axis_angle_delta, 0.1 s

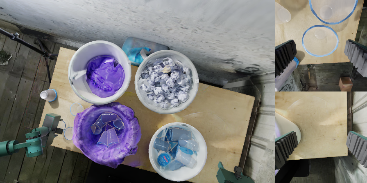R 446 -458 274, 28 0 -96, -4 -100 -1, 80. L 360 410 128, -1 -1 -100, -100 0 1, 80. Camera 623 47 1384, 4 1 -100, 30 -96 0

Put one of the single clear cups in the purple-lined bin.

right rotation: -0.15 -0.29 -0.94 0.1
left position: 0.0 0.0 -0.1; rotation: 0.10 -0.95 0.29 0.7
